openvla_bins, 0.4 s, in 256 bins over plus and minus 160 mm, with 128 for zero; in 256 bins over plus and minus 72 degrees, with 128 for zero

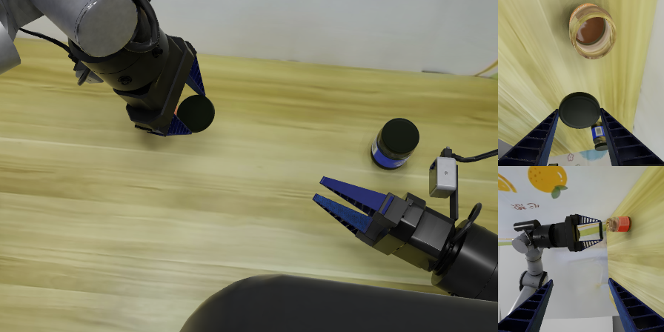R 93 31 721, -85 -51 16, 0 30 95, 77. L -79 -77 817, 28 30 91, 31 -93 21, 57. Camera 884, 0 -30 -95

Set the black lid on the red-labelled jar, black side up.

128 128 128 128 128 128 192 114 111 140 130 105 141 103
